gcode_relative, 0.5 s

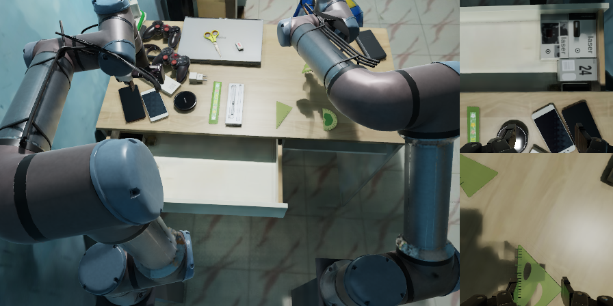R 771 -245 68, 0 0 -100, 92 40 0, 53. L 520 300 213, 0 0 -100, 3 100 0, 72. Camera -84 -6 997, 45 4 -89, 5 -100 -2

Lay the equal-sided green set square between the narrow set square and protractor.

T1 G91 G1 X-70.4 Y4.7 Z0.3 A-0.2 B-0.1 C-38.1 S12.8
T2 G91 G1 X0.0 Y0.0 Z0.0 A0.0 B0.0 C0.0 S72.4
